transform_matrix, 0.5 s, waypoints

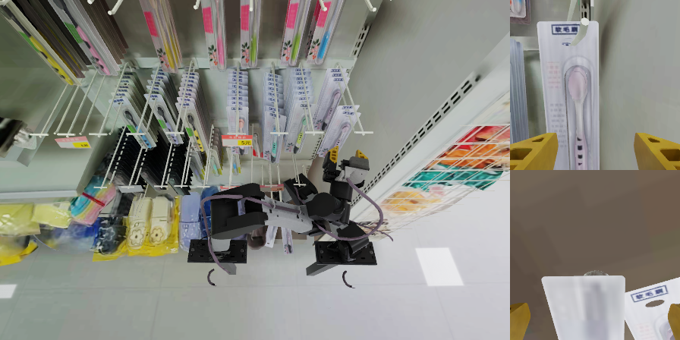R 317 -43 32, 3 6 -100, -34 -94 -7, 93. L 200 -153 853, 94 -21 27, -22 -97 0, 50. Camera -158 92 1382, 49 1 -87, 1 -100 0
right matrix: 0.939 -0.342 0.032 0.317 -0.344 -0.937 0.064 -0.043 0.008 -0.072 -0.997 0.032; gripper: 0.093
left matrix: -0.261 -0.224 0.939 0.200 0.065 -0.975 -0.214 -0.153 0.963 0.005 0.269 0.853; gripper: 0.050

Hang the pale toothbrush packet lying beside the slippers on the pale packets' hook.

right matrix: 0.933 -0.354 0.066 0.318 -0.355 -0.935 0.016 -0.044 0.056 -0.038 -0.998 0.029; gripper: 0.094
left matrix: -0.258 -0.224 0.940 0.194 0.053 -0.974 -0.218 -0.144 0.965 -0.006 0.263 0.854
